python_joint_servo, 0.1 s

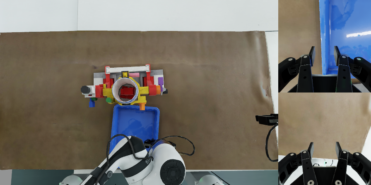R joints 0 -24 -6 -121 -2 98 -8, 429 -454 306, 0 0 -100, 9 -100 0, 54. L joints -61 8 -2 -116 3 126 124, 309 -85 98, 4 0 -100, 11 99 0, 42. Camera 459 2 858, 12 0 -99, -1 -100 0
right.servo_j([-0.009, -0.414, -0.097, -2.117, -0.041, 1.707, -0.146])
right.gripper.move(0.054)
left.servo_j([-1.070, 0.145, -0.040, -2.030, 0.060, 2.205, 2.168])
left.gripper.move(0.042)

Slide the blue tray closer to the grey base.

left.servo_j([-1.060, 0.188, -0.041, -2.016, 0.015, 2.210, 2.201])
